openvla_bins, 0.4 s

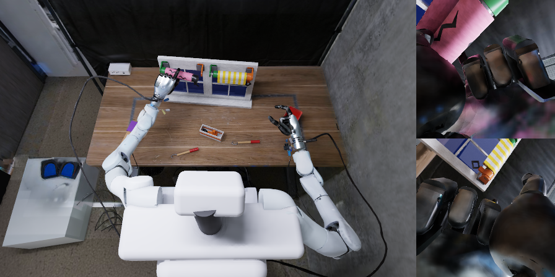R 313 -119 1187, -84 -48 26, -54 75 -38, 56, tips -28 -129 246, -27 -199 247, -5 -142 145, 21 -138 143, 37 -147 131. L -160 -341 1319, 34 -68 65, 7 -67 -74, 40, tips -44 142 232, -45 194 230, -20 155 132, 0 156 130, 15 166 116. Camera 1308, -2 -46 -89

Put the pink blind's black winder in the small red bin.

128 128 128 128 128 128 148 128 128 128 128 128 128 128 128 128 128 128 128 128 128 128 137 131 126 128 128 128 41 128 128 128 128 128 128 128 128 128 128 128 128 128 128 128
